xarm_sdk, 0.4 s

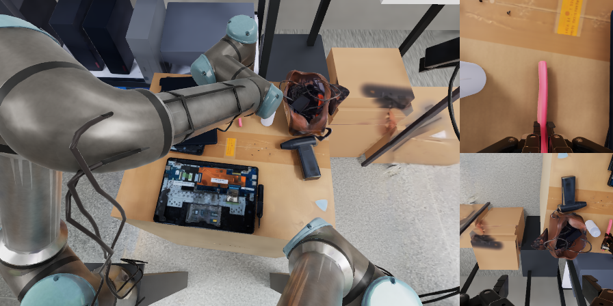R 377 -365 445, 50 -2 -86, 1 100 -1, 88. L 594 -36 23, 0 0 -100, -6 100 0, 9. Camera 73 -8 769, 41 0 -91, 1 -100 0
right.set_servo_cartesian([376.7, -364.8, 444.5, -179.0, 30.2, 180.0])
right.set_gripper_position(850)
left.set_servo_cartesian([593.6, -35.7, 23.4, -180.0, 0.2, -176.6])
left.set_gripper_position(87)

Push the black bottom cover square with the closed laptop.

left.set_servo_cartesian([592.4, -35.1, 17.7, -180.0, 0.0, -176.6])
left.set_gripper_position(306)
